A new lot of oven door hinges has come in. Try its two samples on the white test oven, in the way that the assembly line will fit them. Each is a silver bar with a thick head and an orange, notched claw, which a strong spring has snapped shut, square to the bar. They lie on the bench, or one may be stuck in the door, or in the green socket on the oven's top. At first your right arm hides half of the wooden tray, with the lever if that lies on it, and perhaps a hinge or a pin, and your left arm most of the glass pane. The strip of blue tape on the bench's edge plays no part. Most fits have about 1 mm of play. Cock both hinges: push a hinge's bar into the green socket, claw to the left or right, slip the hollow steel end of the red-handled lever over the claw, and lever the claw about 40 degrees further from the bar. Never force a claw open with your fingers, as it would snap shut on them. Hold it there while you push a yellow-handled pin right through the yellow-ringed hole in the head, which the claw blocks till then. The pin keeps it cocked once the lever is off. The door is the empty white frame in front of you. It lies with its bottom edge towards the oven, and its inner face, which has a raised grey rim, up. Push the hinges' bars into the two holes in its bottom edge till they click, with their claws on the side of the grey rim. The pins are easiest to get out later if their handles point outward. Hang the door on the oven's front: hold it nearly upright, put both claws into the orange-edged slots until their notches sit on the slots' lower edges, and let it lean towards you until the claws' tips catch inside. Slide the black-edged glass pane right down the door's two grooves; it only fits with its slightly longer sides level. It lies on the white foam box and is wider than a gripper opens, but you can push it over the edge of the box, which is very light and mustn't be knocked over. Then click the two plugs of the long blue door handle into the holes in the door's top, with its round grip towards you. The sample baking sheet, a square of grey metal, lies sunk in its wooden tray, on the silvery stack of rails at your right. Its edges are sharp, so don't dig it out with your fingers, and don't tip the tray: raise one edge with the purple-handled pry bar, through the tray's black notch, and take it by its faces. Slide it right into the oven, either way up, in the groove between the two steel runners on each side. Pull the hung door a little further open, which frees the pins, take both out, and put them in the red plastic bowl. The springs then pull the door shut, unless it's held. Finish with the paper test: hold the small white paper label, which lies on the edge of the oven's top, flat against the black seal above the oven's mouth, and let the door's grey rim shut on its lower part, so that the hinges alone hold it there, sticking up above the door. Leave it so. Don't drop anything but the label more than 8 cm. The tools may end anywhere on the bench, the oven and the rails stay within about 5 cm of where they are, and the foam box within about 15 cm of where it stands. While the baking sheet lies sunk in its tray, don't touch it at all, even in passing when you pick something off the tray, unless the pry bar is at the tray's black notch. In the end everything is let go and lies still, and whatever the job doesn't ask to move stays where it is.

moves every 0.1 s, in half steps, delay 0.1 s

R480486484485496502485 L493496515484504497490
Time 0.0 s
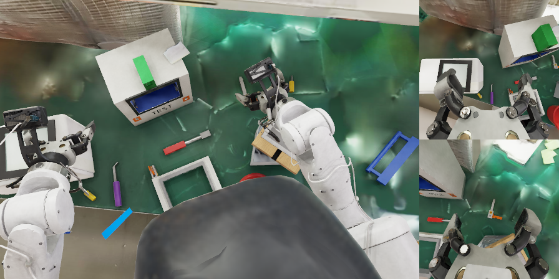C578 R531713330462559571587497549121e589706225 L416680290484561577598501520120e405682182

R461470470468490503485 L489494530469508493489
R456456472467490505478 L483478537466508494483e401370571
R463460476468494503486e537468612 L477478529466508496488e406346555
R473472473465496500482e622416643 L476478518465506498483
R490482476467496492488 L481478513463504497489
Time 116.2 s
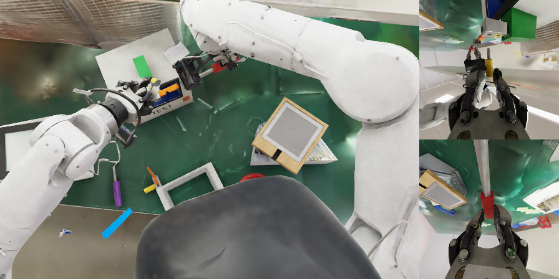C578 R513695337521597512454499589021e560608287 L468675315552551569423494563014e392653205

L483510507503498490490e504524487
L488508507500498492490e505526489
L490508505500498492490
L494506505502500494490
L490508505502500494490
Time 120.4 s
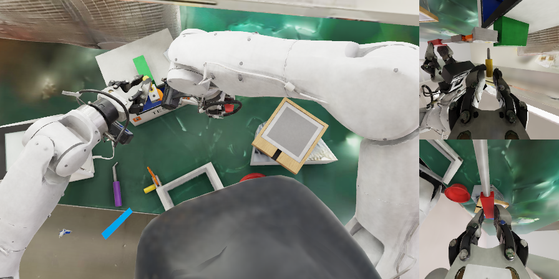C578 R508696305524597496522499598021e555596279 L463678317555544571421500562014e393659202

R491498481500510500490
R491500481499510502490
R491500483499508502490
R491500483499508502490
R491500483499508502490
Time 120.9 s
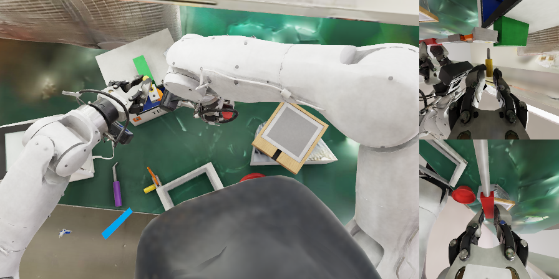C578 R508696301524597494531498595021e553594277 L463678317555544571421500562014e393659202

R492500485499508502490e489488486
R491500487499506502490e488488486
R493498494
R495498496
R495500496
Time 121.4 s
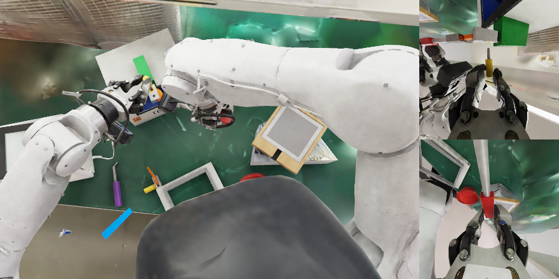C578 R507696299523597493535499594021e552592275 L463678317555544571421500562014e393660202

R495500496
R495500496
R497500497
R496500499
R496498499
R496498499
R496500499
R496500499
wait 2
L500508500
L500514500502500501490
L500524500
L501526498
L501520498
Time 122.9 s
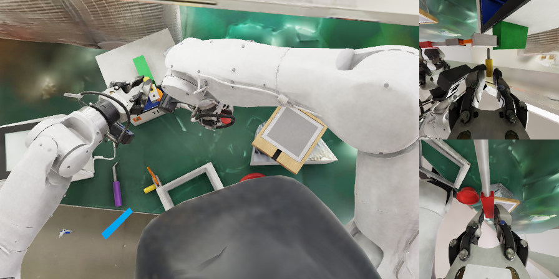C578 R507696299523597493535499594021e552592275 L463680318555544571421499562014e393660201

L502516499e507516496
L500520500e507518496
L500522500
L498516499
L501514498
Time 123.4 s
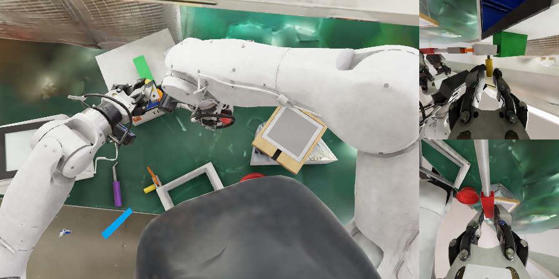C578 R507696299523597493535499594021e552592275 L463684318555544571422499562014e394663201

L501516498
L500512500
L500510500
L500508500
L501508498
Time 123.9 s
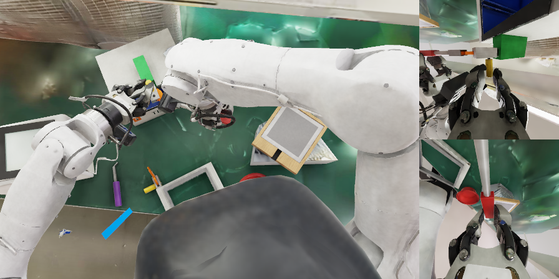C578 R507696299523597493535499594021e552592275 L463685318556543571422499562014e394663201

L501508498
L500508500
L500508500
L501508498
L499508498
L498508499
L500508500
L501508498
L499508498
L501476498500500500490
L501444498502502501490
L500448500
L499478502
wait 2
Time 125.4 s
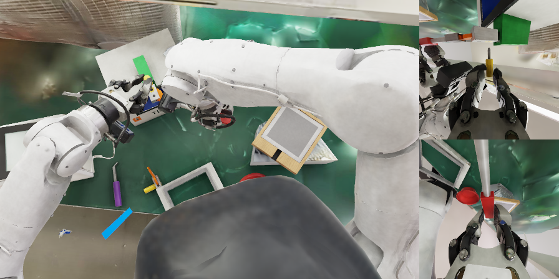C578 R507696299523597493535499594021e552592275 L464678318556543571422498563014e394662201

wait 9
L498506499499500498490
L498514499
L498522499
L501524498
L502518499
L502516501
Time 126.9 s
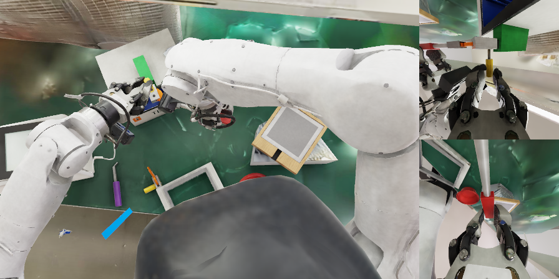C578 R507696299523597493535499594021e552592275 L463682317557543571422499563014e394663201

L500516500
L500514500
L500514500e509516498
L500516500e509518498
L500514500
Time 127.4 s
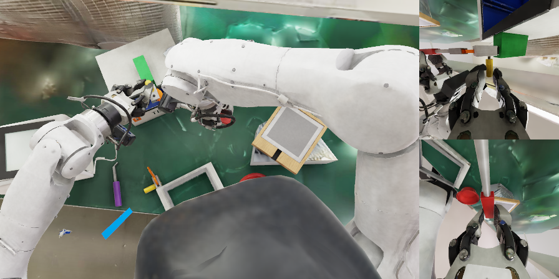C578 R507696299523597493535499594021e552592275 L463685317557542571422499563014e395664200

L502508501
L502504501
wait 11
R502498515500488500490
R507498533500476500490
R509500534500476500490
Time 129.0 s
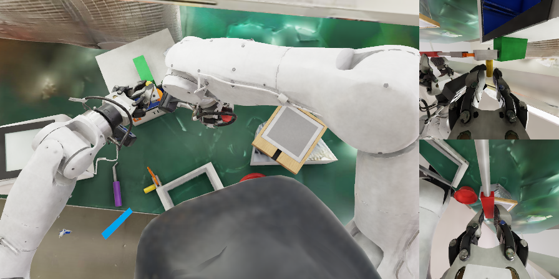C578 R508696302524597495527498596021e552592276 L463686317556542571422499563014e395665200

R506500527500480500490
R514502515500488500490 L500502500498500499517
R525502507 L500502500498500499517
R550504500 L500500500498500499515
R567508499
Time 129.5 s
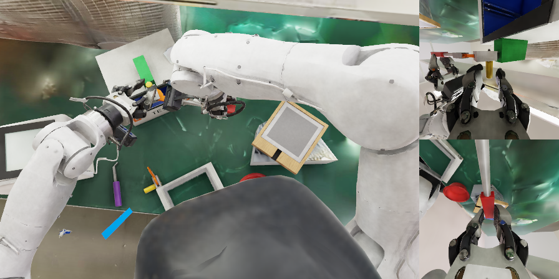C578 R511696305523597497517499598021e554593276 L464686317557543570422500563028e395665200

R564530509501512498490 L484486483
R555548519500522500490 L469476465
R548552521500522500490 L462476461
R545556524501524498490 L480486477
R544560528501526496490 L494496492
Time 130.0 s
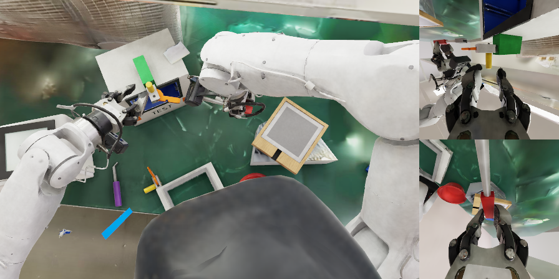C578 R522705308521598495530499595021e561594279 L459682312556543570422500563030e392662195

R545562530501526496490
R532540520501516498490 Le505512497
R529540521499516498490e516536524 Le505512497
R533550531501522496490e515548527
R542562534502526494490
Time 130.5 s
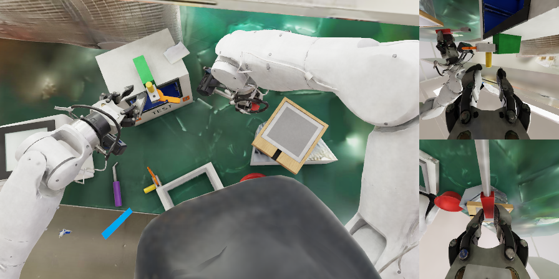C578 R530718315521597491548498588021e563604285 L458682311556543570422500563030e392663193

R529540521501516496490
R531540522499518496490
R534550531499522498490
R547562537497526495490
R533540522499516496490
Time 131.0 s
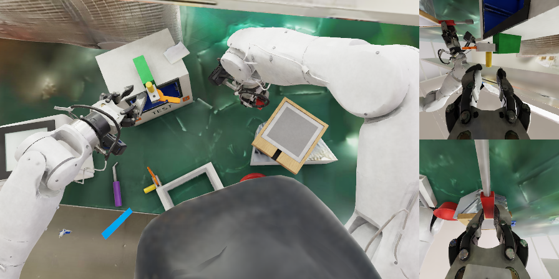C578 R535729321520597487561498579021e564613289 L458682311557543570422500563030e392663193

R535538521499516496490
R541546529499522498490e521554515
R552558535497526497490e525568516
R534538519496516499490 Le506512500
R536536519498516499490 Le506512500
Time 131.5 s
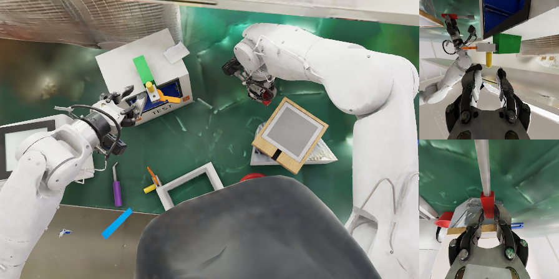C578 R543739327518597483574498568021e567625293 L458682311556543570422500563030e392663193

R544542528498520499490
R559552534497524497490
R542534519497516497490
R535532515499512498490
R529536515499512498490
